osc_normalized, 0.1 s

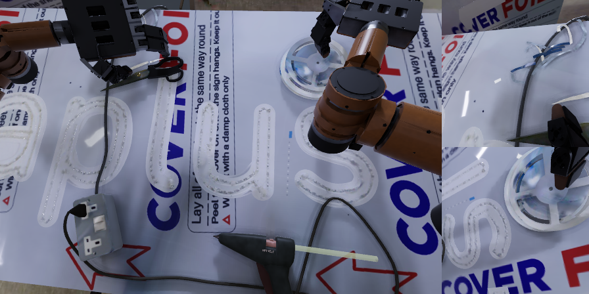R 641 -427 49, -10 17 -98, -47 86 20, 91, tips -95 -66 156, -134 -162 153, -109 -181 150, -37 -91 42, -19 -109 35. L 605 115 27, 18 23 -96, 83 -56 2, 99, tips -94 63 157, -138 166 149, -115 188 147, -37 91 41, -19 109 34. Camera 227 -194 558, 24 9 -97, 8 -99 -7

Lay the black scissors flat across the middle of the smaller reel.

[0.013, -0.026, 0.056, 0.060, 0.039, 0.003, -0.19, 0.000, 0.000, 0.000, 0.000, 0.000, 0.000, 0.000, 0.000, 0.000, 0.000, 0.000, 0.000, 0.000, 0.000, 0.000, -0.044, -0.082, 0.003, -0.003, 0.006, 0.021, -0.30, 0.000, 0.000, 0.000, 0.000, 0.000, 0.000, 0.000, 0.000, 0.000, 0.000, 0.000, 0.000, 0.000, 0.000, 0.000]
